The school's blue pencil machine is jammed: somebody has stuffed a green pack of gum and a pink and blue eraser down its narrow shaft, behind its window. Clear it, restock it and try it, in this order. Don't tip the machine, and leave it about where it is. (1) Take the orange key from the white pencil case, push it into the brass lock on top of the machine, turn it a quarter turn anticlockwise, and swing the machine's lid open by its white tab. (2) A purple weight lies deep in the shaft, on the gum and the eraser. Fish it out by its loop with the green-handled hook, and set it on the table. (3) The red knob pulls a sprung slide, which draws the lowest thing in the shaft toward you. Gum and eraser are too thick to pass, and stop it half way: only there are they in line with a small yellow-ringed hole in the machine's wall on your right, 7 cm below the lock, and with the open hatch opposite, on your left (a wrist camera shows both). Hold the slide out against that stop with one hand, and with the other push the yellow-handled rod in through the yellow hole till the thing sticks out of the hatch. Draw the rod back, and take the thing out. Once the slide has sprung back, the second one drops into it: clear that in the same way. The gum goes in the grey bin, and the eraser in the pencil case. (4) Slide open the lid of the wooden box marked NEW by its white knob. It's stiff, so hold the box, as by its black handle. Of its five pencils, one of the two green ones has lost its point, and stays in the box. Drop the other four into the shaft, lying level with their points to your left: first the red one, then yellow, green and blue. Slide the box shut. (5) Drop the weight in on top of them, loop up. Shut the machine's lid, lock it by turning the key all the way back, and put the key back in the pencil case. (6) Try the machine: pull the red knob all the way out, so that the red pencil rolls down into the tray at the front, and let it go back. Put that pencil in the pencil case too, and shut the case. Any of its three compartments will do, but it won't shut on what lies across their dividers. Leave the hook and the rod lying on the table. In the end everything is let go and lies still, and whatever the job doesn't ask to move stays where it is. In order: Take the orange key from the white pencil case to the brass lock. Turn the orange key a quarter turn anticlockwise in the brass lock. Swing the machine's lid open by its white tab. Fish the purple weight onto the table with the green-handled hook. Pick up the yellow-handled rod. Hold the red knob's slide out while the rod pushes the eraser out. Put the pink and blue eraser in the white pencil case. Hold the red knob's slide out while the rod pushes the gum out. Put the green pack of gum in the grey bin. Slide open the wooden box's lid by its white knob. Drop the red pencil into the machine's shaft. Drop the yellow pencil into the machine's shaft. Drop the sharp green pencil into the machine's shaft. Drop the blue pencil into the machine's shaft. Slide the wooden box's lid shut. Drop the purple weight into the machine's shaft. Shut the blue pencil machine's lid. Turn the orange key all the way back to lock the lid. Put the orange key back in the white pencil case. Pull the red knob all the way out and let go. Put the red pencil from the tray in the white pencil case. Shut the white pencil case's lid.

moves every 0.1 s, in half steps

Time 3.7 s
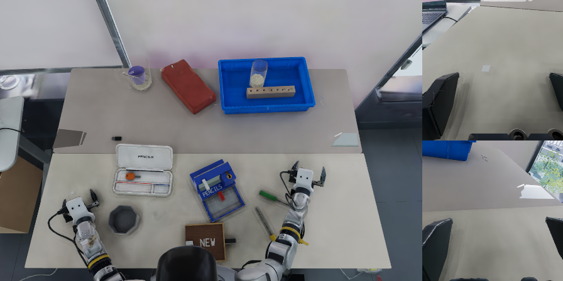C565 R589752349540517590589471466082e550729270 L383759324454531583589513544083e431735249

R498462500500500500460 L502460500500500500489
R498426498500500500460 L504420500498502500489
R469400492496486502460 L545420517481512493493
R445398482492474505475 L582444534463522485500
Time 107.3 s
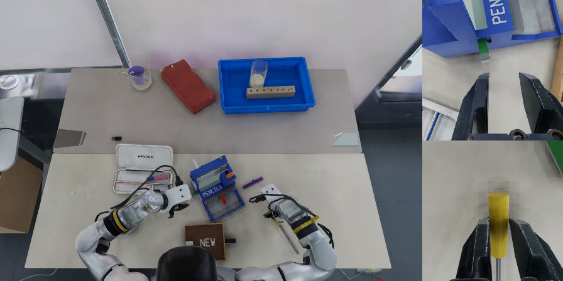C565 R554759304497600507587500549015e568699267 L481747314559577524534503406026e422708277

R512516507e500494502 L487500533498462468500
R510508503 L494488524505482484500
R504504500 L501484510506498494500
R508500503 L500490504
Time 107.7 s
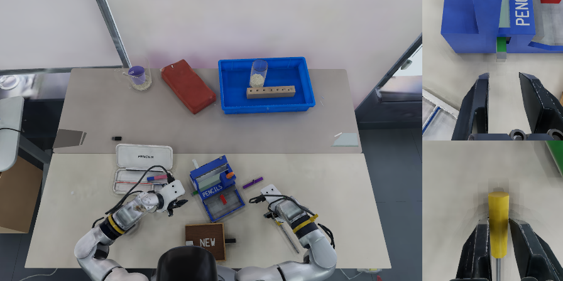C565 R555760305497600507587499549015e568698267 L480747318563571531545499411026e420711273

R506500504 L500492502
R506500504 L500494502
R506498504 L502494500
R502500502
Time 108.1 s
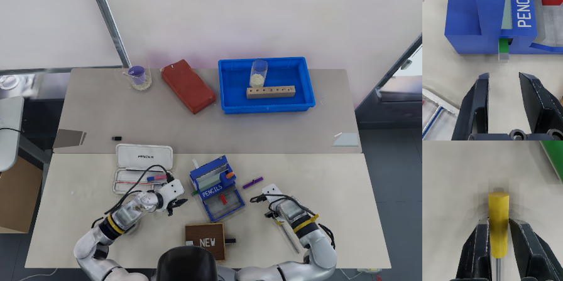C565 R555760305498600508588498547015e568698267 L480746318563571532545500411026e420711273

hold
hold
hold
hold
hold
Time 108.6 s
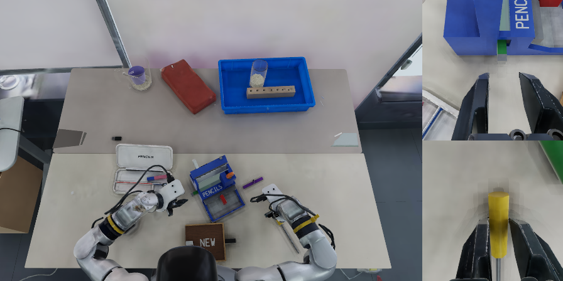C565 R555760305498600508588498547015e568699267 L480746318563571532545500411026e421711273

R500500500500500500514 L514514507
R500500500500500500511 L527530514
R500500500500500500508 L531538518
L525534520
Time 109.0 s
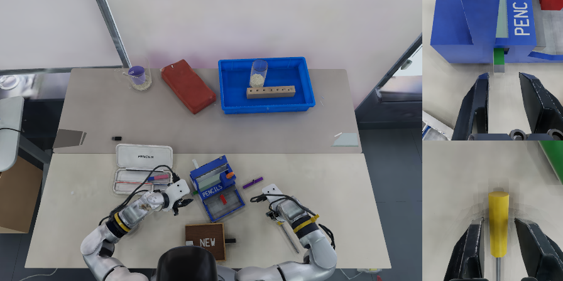C565 R555760305498600508588498547026e568698267 L485750319565570530544498410026e424714275

R500472500 L519526515
R500446500 L515522513
R487436489503488510500 L507514509
R469442480507474519500 L504506506
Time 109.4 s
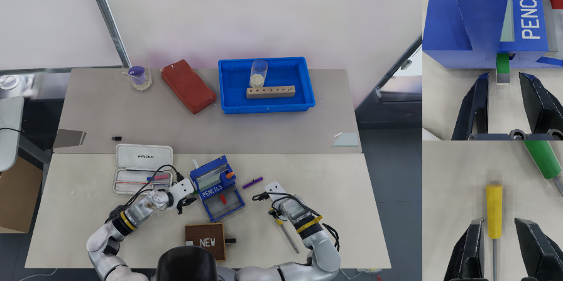C565 R556752304496599509587499549026e568692265 L487753321564570531545498411026e426716276

R448470468516454531500 L504502504
R428488466521440542500e492414451 L504500502
R412498467526430552500 L502500502
R408500467528430554500
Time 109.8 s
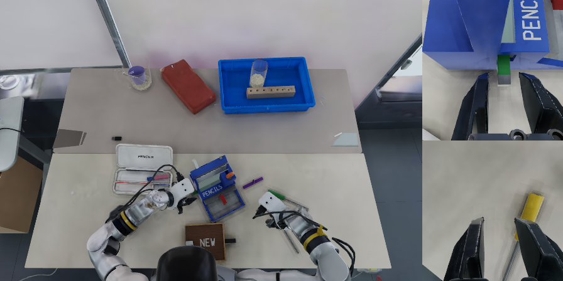C565 R546750298470594515566509575026e568680257 L487753321564570531545499411026e426716276

R421508456524432550500
R425504454524432548500
R430504451522432548500
R438506447523434544500
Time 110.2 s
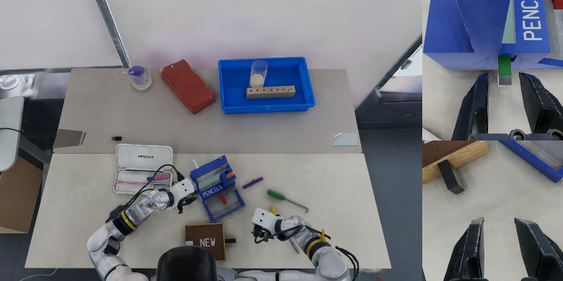C565 R532750291438578510528510595026e568681257 L487753321564571531545499411026e426716277

R440508445523434544500
R444508444523434542500
R465506459514456527500
R490504475505478508500
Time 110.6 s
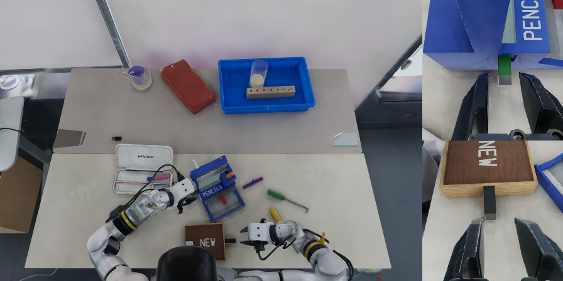C565 R524751285422562497496499600026e570691257 L487753321564571531545499411026e426716277

R503502486498494500500
R501504488
R501504490
R501504492
